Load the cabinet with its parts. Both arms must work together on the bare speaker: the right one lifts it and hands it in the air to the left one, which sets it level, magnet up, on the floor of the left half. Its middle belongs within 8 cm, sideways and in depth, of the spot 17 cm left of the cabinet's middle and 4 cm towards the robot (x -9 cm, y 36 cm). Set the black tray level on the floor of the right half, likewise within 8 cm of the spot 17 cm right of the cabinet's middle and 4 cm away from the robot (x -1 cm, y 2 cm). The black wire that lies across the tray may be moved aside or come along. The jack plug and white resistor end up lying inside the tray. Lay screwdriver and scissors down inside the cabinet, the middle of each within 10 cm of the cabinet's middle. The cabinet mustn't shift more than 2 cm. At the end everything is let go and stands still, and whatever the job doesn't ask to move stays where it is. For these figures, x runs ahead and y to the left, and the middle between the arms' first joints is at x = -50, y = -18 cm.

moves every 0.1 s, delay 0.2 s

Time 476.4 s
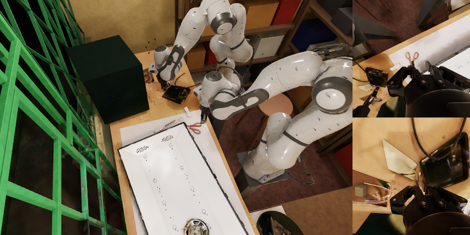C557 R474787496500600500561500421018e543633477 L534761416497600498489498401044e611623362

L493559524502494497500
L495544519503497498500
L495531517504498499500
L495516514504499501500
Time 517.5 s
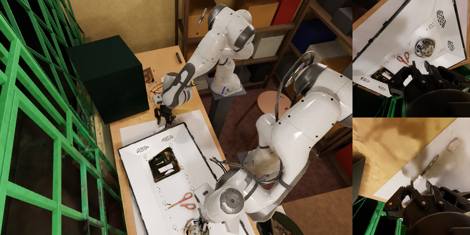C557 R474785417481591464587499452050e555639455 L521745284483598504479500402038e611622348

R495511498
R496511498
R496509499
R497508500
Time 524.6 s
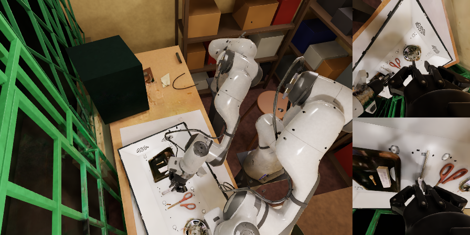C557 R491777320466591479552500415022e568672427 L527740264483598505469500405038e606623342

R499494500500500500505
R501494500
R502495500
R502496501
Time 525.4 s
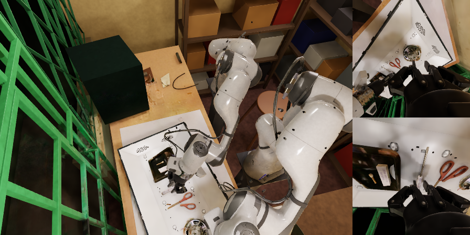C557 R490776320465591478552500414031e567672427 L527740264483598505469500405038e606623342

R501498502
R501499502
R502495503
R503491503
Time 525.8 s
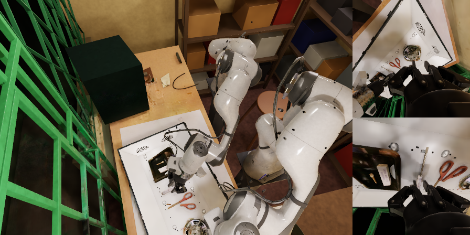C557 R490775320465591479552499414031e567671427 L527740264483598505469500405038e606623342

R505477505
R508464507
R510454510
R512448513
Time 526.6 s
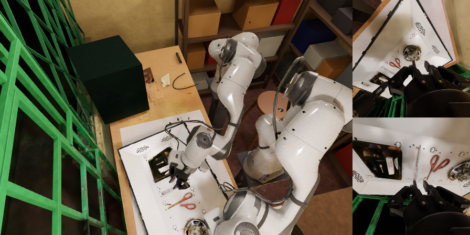C557 R493755320466591478553499415031e570661432 L527740264483598505469500405038e606623342

R503494509
R502499507
R501501505
R501501504
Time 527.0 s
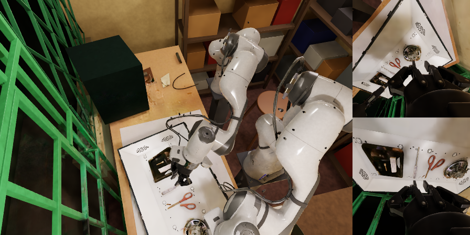C557 R495751322467592478553499415031e571657435 L527740264483598505469500405038e606623342

R501500503
R501500503
R501500502
hold
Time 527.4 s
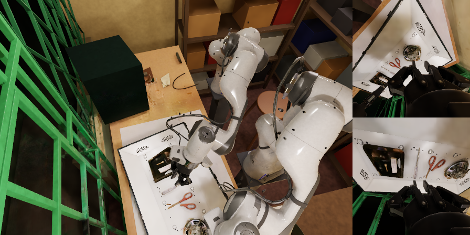C557 R495751323466592479552500415031e572657435 L527740264483598505469500405038e606623342

hold
hold
R499499499
R499499498
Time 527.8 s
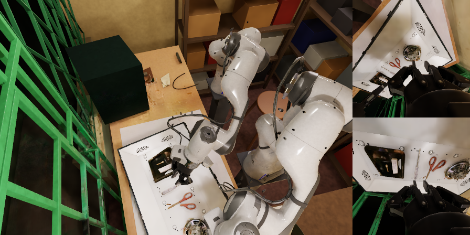C557 R495751323466592480552500414031e572656435 L527740264483598505469500405038e606623342

R499499498
hold
hold
hold
hold
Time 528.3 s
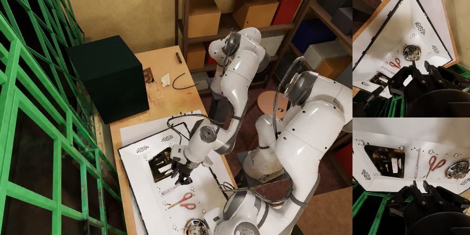C557 R495751323465591479552500414031e572656435 L527740264483598505469500405038e606623342

hold
hold
hold
hold
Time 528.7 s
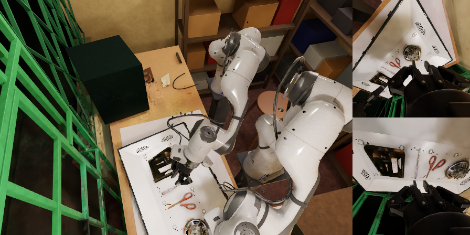C557 R495751323465591479552500414031e572656435 L527740264483598505469500405038e606623342

hold
hold
hold
hold
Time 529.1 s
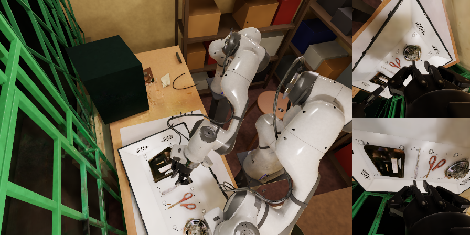C557 R495751323465591479552500414031e572656435 L527740264483598505469500405038e606623342

hold
hold
hold
hold
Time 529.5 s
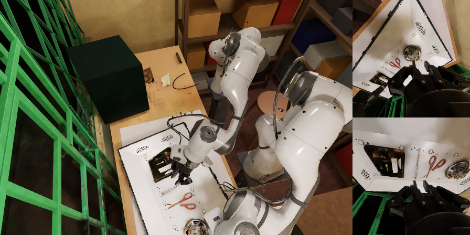C557 R495751323465591479552500414031e572656435 L527740264483598505469500405038e606623342

done
